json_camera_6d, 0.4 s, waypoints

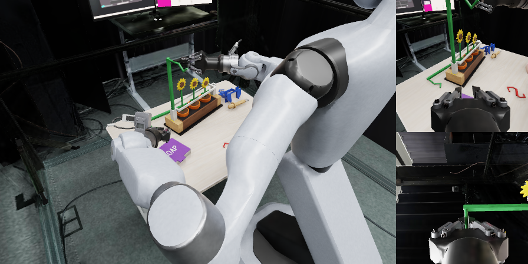R -90 -276 976, -100 -6 8, 1 74 68, 8. L -118 -10 923, 19 -19 96, 98 14 -17, 24. Camera 825, -1 -74 -67
{"right": {"position": [-0.090, -0.276, 0.976], "rotation": [0.099, -0.674, 0.732, 0.009, 0.736, 0.677], "gripper": 0.008}, "left": {"position": [-0.118, -0.010, 0.923], "rotation": [0.099, -0.972, -0.212, 0.976, 0.137, -0.170], "gripper": 0.024}}

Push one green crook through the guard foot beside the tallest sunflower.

{"right": {"position": [-0.091, -0.266, 0.985], "rotation": [0.097, -0.675, 0.731, 0.013, 0.736, 0.677], "gripper": 0.000}, "left": {"position": [-0.119, -0.010, 0.923], "rotation": [0.100, -0.972, -0.212, 0.976, 0.137, -0.170], "gripper": 0.025}}
